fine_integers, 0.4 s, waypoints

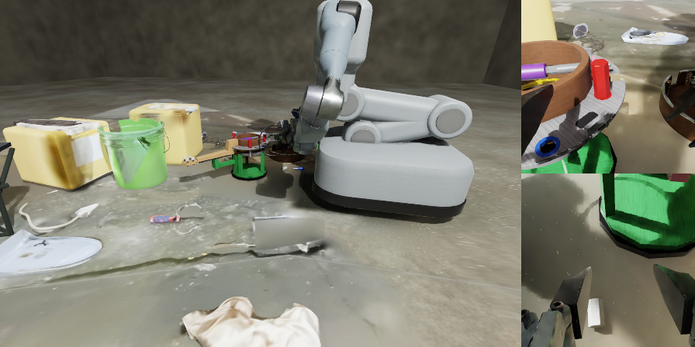R 244 -172 118, 42 65 -64, 84 -55 0, 50. L 271 -61 233, 61 -77 -17, -78 -62 0, 100. Camera 43 1275 603, 20 -89 -40, -98 -22 0
24444,-17213,11838,-22195,-12037,-10454,4972,27144,-6084,23338,18409,-8916,15578,10032

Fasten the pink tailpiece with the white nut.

19682,-19209,5069,-22445,-13190,-9011,5664,27154,-6078,23333,18405,-8922,15573,10138
